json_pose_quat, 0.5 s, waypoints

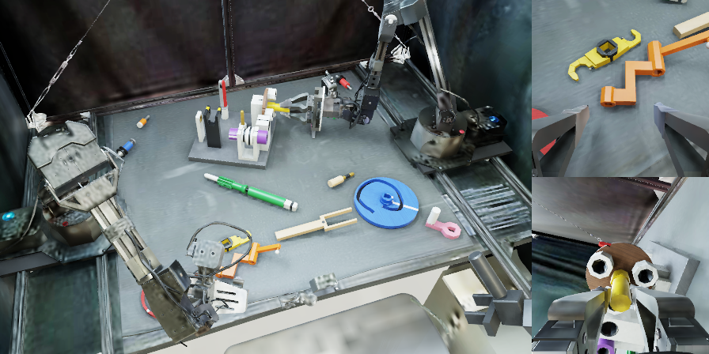R 189 -92 90, 43 90 0, 19 -10 -98, 20. L -247 189 40, 68 -38 -62, -46 -89 3, 60. Camera -712 228 864, 64 -19 -74, -29 -96 0
{"right": {"position": [0.189, -0.092, 0.090], "rotation": [0.667, -0.704, 0.081, -0.231], "gripper": 0.020}, "left": {"position": [-0.247, 0.189, 0.040], "rotation": [0.117, 0.876, -0.208, 0.419], "gripper": 0.060}}

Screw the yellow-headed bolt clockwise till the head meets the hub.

{"right": {"position": [0.188, -0.093, 0.091], "rotation": [0.665, -0.704, 0.073, -0.239], "gripper": 0.032}, "left": {"position": [-0.247, 0.189, 0.039], "rotation": [0.117, 0.876, -0.207, 0.418]}}
